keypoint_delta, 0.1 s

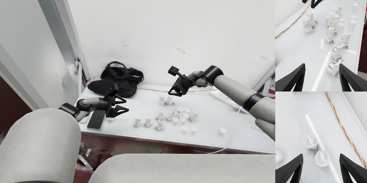R 195 532 528, -49 81 32, 54 0 84, 56. L -55 512 402, 87 42 25, 28 -2 -96, 53. Base. Camera 645, 1 72 70, 100 -1 0

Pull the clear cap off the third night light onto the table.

R499514502504501504501502495 L489492530495501460517501474 B500500501
